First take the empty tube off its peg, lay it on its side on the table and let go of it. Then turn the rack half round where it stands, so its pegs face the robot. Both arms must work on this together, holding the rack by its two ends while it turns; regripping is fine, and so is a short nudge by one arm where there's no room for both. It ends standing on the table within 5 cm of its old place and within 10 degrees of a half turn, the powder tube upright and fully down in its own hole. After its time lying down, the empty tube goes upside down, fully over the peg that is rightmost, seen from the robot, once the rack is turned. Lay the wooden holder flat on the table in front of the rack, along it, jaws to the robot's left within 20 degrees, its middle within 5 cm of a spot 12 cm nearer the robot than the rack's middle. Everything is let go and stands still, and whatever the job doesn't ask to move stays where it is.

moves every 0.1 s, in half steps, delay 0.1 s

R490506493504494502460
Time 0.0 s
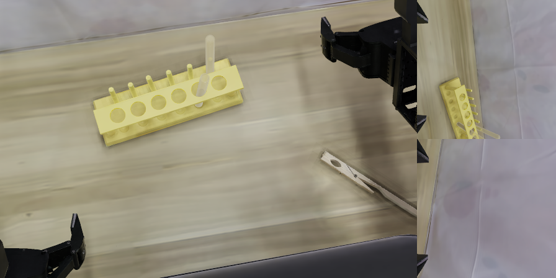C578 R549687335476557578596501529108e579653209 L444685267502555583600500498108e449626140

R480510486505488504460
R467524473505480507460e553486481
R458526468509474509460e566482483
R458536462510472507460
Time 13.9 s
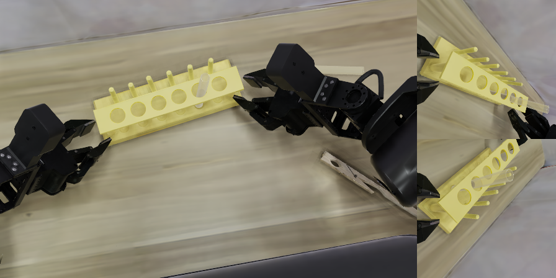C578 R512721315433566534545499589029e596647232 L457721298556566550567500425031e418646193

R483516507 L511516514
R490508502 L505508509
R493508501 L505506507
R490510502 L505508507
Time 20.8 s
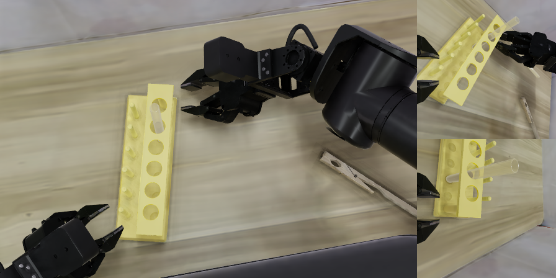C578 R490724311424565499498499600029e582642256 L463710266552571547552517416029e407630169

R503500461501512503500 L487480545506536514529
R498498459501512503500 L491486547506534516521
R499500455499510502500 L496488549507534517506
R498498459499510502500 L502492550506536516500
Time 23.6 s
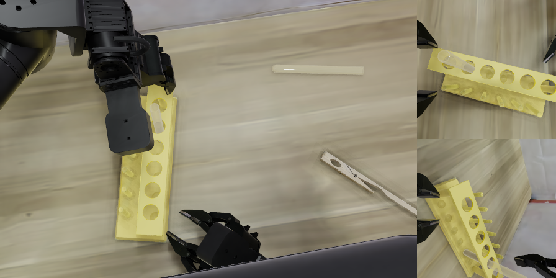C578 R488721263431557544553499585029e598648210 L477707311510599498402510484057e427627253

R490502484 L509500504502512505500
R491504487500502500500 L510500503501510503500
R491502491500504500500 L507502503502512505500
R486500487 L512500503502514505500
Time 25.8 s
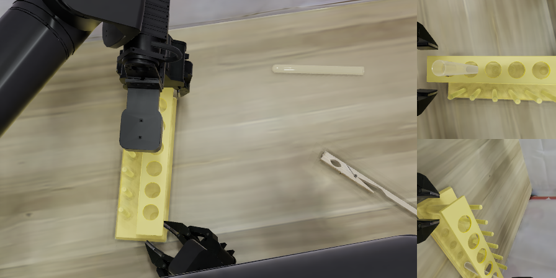C578 R479725260434557550560500580029e588651206 L481712313500600500400500506054e439623260

R492504507 L500508500
R492506507 L499510502
R489504510 L502512501
R489504510 L502512501
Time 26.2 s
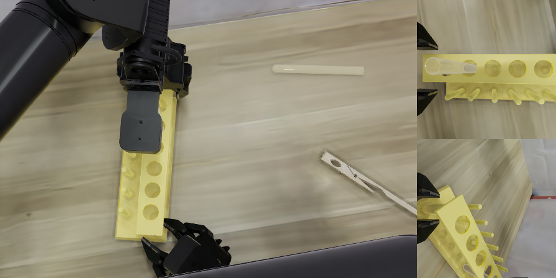C578 R478726261434557550560500580029e586652207 L481714313500600499400500507053e440623261

R489504510 L502512501
R492504507 L500508500
R496500505502498501480 L502504501500498500481
R497498501502498501480e503500512 L502502501501498498481
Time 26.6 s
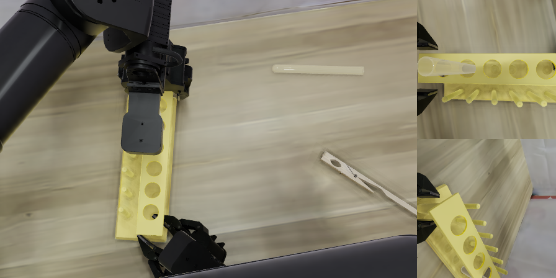C578 R477727262434557550560500580029e584652207 L481715313500600499400500507053e441623261

R499498502500500500486 L500502500501500498486e492494503
L500502500e494494504
hold
hold
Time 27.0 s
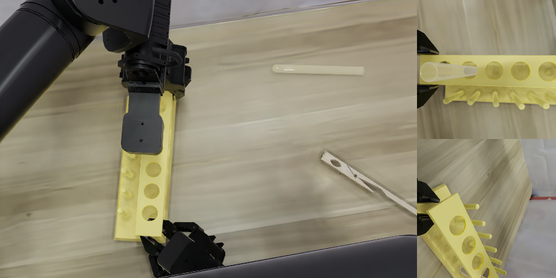C578 R476727262434556549559499580014e584652209 L482716313500600500400500506038e441622261

R501500503500500500506 L498500499500498500506
hold
hold
hold
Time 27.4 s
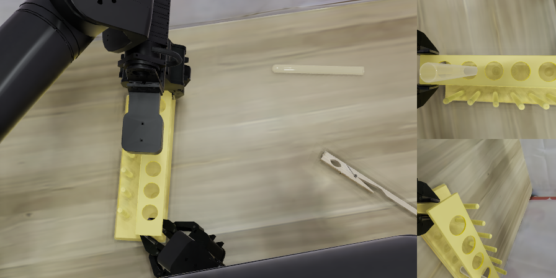C578 R476727262434556549559499580014e585652209 L481716314500600500400500506038e440623261

hold
R507498503 L496498503500494500500
R516494508 L490494506500488500500
R527492518500498500500 L480494513498474499500
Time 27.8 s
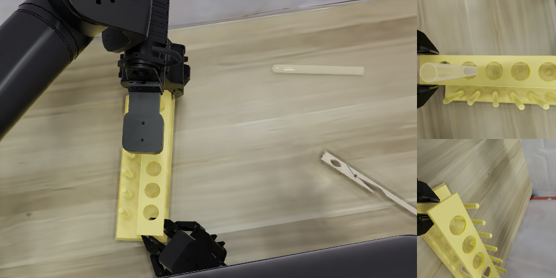C578 R477727262434556549559499581014e586652209 L481715314500600500400500503038e440623261

R537492525499496502500 L473494518498464499500
R541496531 L469496518500460500500
R542498533502498501500 L472498517500462500500
R539498534502496501500 L472498513498462499500
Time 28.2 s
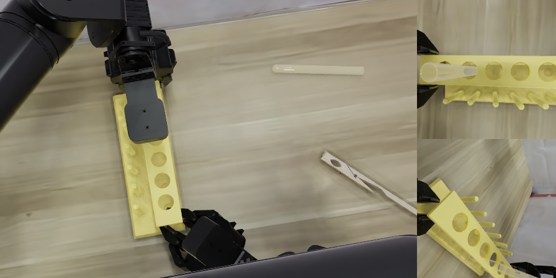C578 R484726266432556547557500582014e591651211 L475715317500600499402500479038e436625258

R537498538 L472498511498460499500
R535498539500496500500 L471498508499460497500
R535496539 L473498505499462497500
R532496544502496501500 L473496505501462498500
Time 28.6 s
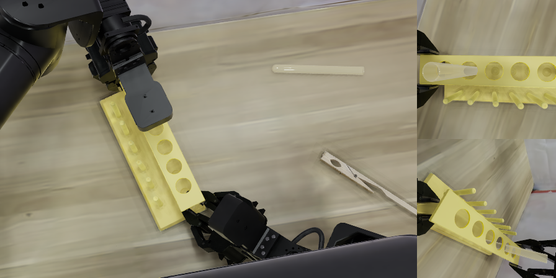C578 R492726273431556545555500584014e596649215 L469715319501600498412500453038e432628254

R530498543 L477498502500462500500
R529498545500496500500 L479498498498462499500
R527498546 L479498497499462497500
R524496552502498501500 L478496496501460498500
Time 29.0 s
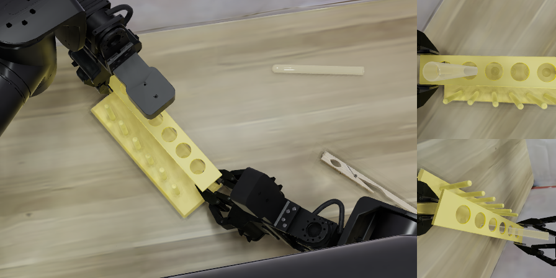C578 R497726280430556543552500585014e599647219 L465715319501600498425499434038e429631250

R523498549502496501500 L479498492499460497500
R520500550 L483498489499462497500e482512473
R518498551500496500500 L483496489499462497500e484512474
R513498551 L486496489500462500500
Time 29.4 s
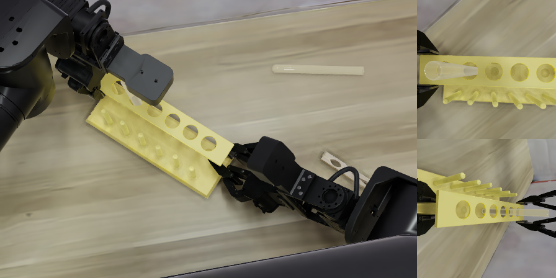C578 R502726291428556541550500587014e600647224 L460715318503600498450500414038e425635243

R514498553503496499500 L488498488501462498500
R511498552 L490498484501462498500
R506498552500496500500 L491498482499462497500
R504498551 L493498481499462497500
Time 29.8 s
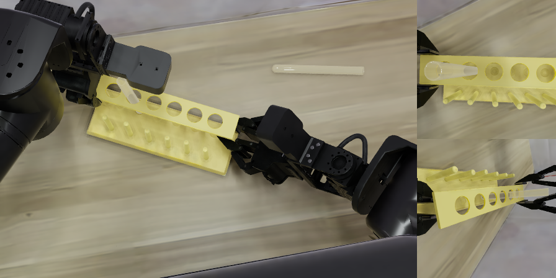C578 R505726301427556540548499588014e599646230 L457715315503600499475500403039e424638237

R503498553500496500500 L495496482501462498500
R500500551 L501496480501460498500
R498500550502496501500e473506525 L503496484501462498500
R496500531 L503498490499478497500
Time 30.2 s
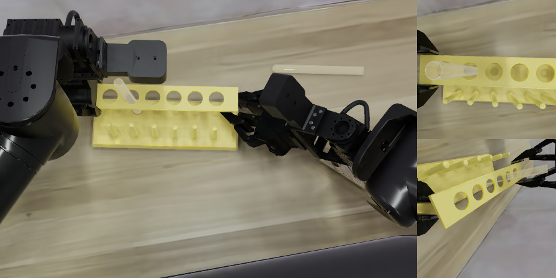C578 R506726311426556537545500589014e596646236 L455715311504600500502500400039e425642232

R497500525 L506498492500482496500
R495502524 L505498489501478498500
R495502524500498500500 L507498490501480498500
R495502520 L505498494501484498500
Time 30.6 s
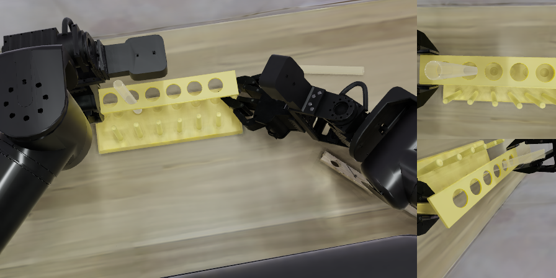C578 R505726316426556537544499590014e592647239 L456715308504600501517500401038e427644229

R497502510 L504498497501490498500
R497504507 L504500497499492497500
R496504509 L504500497499490497500
R495506511500498500500 L506500496501488498500
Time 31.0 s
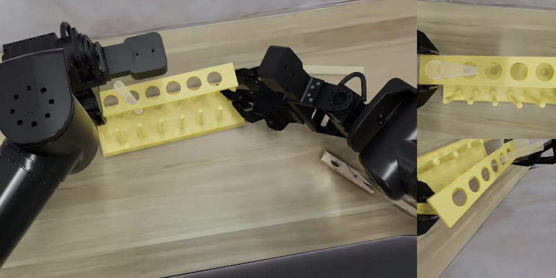C578 R505726319426556537544499590014e590647241 L456715307505600501524500403038e428645228

R496506509 L507500495500488500500
R497506507 L507502495500490500500e502500501
R497506501498498499516 L506500496499494497520e496498503
R497506496498498499516 L504500497498500499520
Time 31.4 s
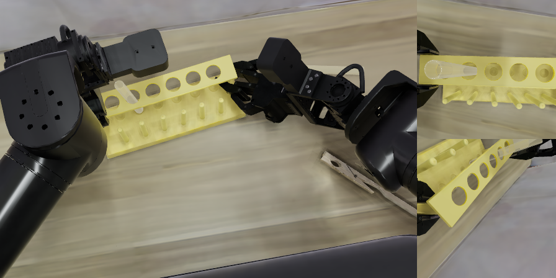C578 R504726322425555536543499590016e588647243 L457716306505600502531500405040e430646228

R498504495498498499512 L499498502500500500515
R496502494 L496498503500500500505
R495502496 L496498503
R495500496 L496498503
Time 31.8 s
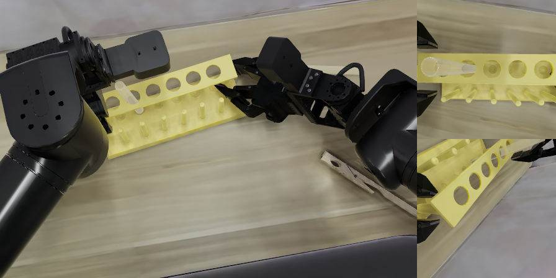C578 R504727322425556536543500590029e588647243 L457716306505600501531500405057e429646228

hold
hold
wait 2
R512500493500496491500 L485484495502498496500
R524498487497494483500 L471468491503498495500
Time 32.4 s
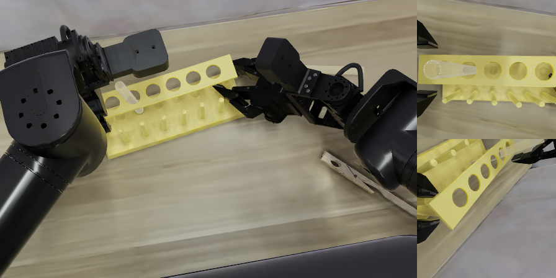C578 R504727321426557535542500591029e589646244 L457715306506600502531500405057e428645227

R540492486494490475500 L460458476509494486500
R547488481493488468500 L461456466513490477500
R529486492497492479500 L471476473510492485500
R520486501496490480500 L484486474511492483500
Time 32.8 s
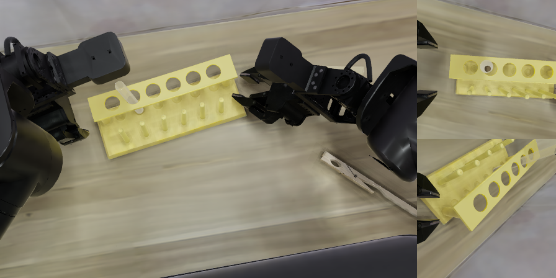C578 R512727318435571527536497593029e596643245 L449707302516598508536502407057e420645217

R533496500492488470500 L492488465515490474500
R535488519495486464500 L480488455517486470500
R528488525495486464500 L479488452515486469500
R526488528495486464500 L478488454515486469500
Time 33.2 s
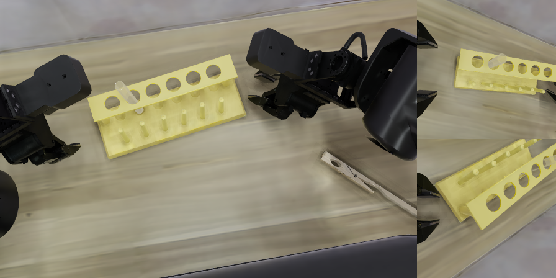C578 R519727317451585518527495596029e597639252 L448704295534592520542504409057e417645202

R523490527494484466500 L475488455517484470500
R525492527492486465500 L478490454517484470500
R528492529493486463500 L478490454515484469500
R524490529494486466500 L479492456513486473500
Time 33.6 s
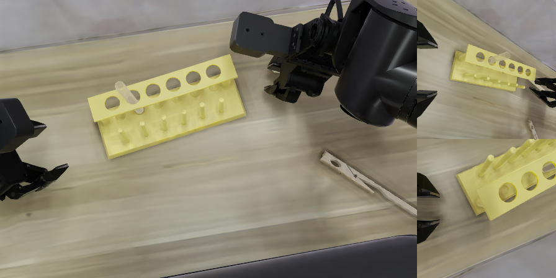C578 R525726321473596508516496599029e591634262 L444701287551579534551504414057e418644184

R522494524496488471500 L478496463510488478500
R519496520498492477500 L483498470509490482500
R512496512498496486500 L488500483504494491500
R508496511498496490500 L492500485503494493500
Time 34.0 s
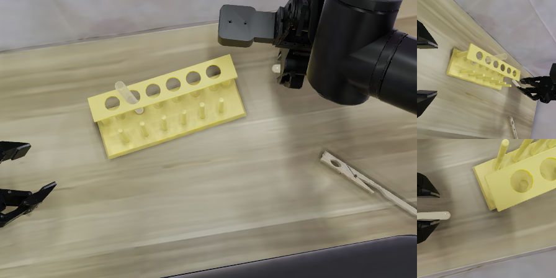C578 R530725324490599503508498600029e584630270 L441699281559568543557502418057e422643174

R511498510499496488500 L495496487505494489500
R510498511499496488500 L494500484504494491500
R506498510498496490500 L494500486504496491500e502494483
R508498511498496490500 L495498487504496491500
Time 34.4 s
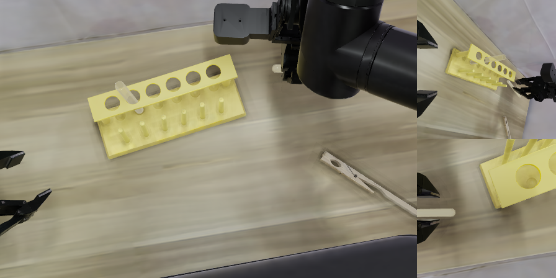C578 R531725326498600501505499600029e581628272 L440698279562563547560501420057e424642170

R509496509499496488500 L492500485503496493500
R507496508498496490500 L494500488503496493500
R504498506 L496502494
R502498505
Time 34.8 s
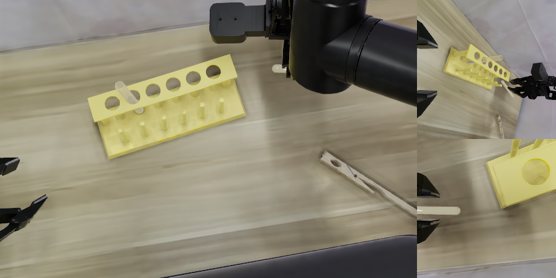C578 R533725327505600499502500600029e577627275 L439698277564557551562500421057e424641168

hold
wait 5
R502512501
R504522500502502501500
R505534498
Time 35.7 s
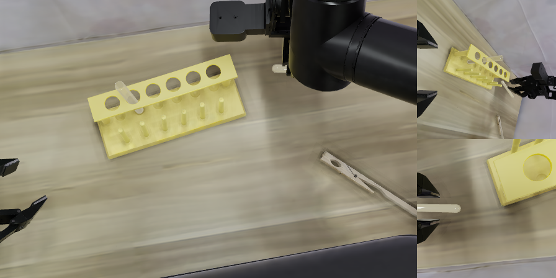C578 R534726328505600500502500600029e576627275 L439698276564557551562500421057e425642168

R504538497
R501534498
R501530498
R499518497500502500477
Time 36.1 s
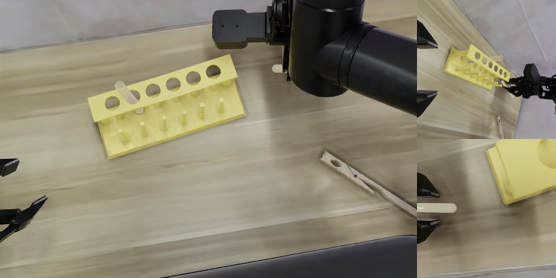C578 R534732328505600501502499600029e573629273 L439698276564557551562500421057e425642168

R499508497498502499477
R498502499499502502485
R498502499499500502494
R501502498499500502494
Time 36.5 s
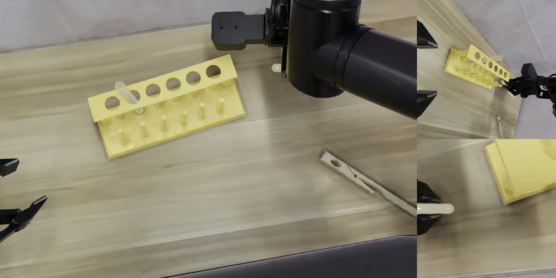C578 R534734328506600500503500600013e572630273 L439698276564557551562500421057e425642168

R501502498500500500494
R501484498
R499466497
R499454502
